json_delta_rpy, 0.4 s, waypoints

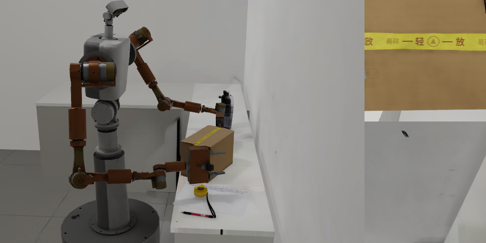R 601 -287 153, 95 30 -2, 0 -8 -100, 84. L 588 136 114, 1 -100 0, -1 0 100, 84. Base. Head -10 50. Camera 576 -1907 934, -9 94 -34, 100 9 0

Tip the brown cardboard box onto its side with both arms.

{"right": {"position": {"x": -30.6, "y": 16.9, "z": -5.1}, "rotation": {"roll": 0.7, "pitch": -1.0, "yaw": 1.3}}, "left": {"position": {"x": 0.0, "y": 0.0, "z": 0.1}}, "base": {"forward": 0.1, "left": 0.0, "turn_left": 0.1}}
